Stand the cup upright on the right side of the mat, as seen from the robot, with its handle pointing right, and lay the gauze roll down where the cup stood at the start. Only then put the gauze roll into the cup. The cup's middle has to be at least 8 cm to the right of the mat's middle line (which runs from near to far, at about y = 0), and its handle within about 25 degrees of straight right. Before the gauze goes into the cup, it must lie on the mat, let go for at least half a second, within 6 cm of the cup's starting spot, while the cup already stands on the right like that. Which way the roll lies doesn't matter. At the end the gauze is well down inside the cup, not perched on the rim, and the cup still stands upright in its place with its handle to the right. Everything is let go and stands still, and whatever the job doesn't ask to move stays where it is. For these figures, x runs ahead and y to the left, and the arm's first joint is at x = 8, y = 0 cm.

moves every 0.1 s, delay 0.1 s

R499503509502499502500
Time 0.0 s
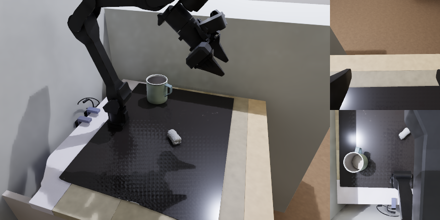C536 R539567395572565476469499405087

R498506518504497503500
R494512532508495507494
R491516542510494509494
R485519551511492512493
R481521555511492514500
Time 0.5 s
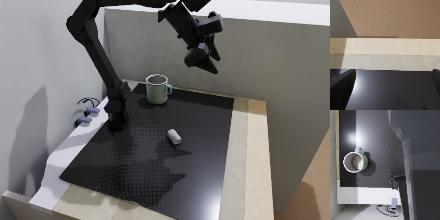C536 R534575415562578493478509403074

R475522553509492516493
R472523551508492517500
R467523548506493518491
R464524545505494519500
R459525541502494519492
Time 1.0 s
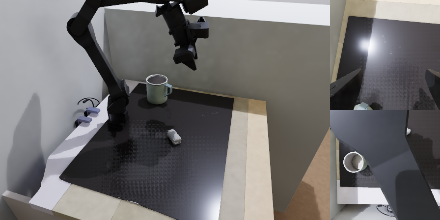C536 R518586440535593509487514402059

R456526537500494520500
R453526531497494519491
R452526526495494519500
R457523519494495516493
R463520513493496513500
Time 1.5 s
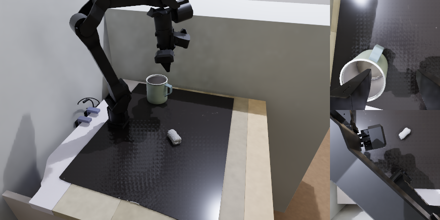C536 R495597453504600503494503400044

R474515507494497509500
R481510504495498506500
R492505501498499502500
R498502500
hold
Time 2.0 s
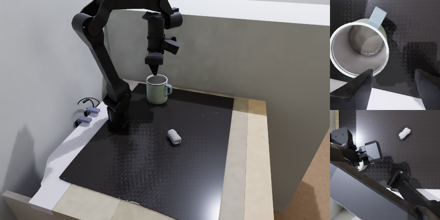C536 R489601454497600498497498400043

hold
hold
R502509503500498500496
R503518505500495500500
R504529504500494500493
R504534504500494500500
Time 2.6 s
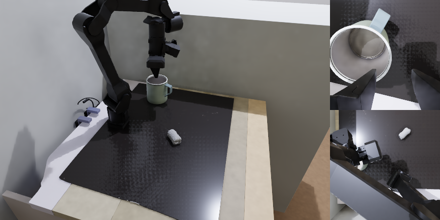C536 R489607456497600498502498400038

R502534502500497500494
R501531501
R500525500
R500518500
R500508500500500500469
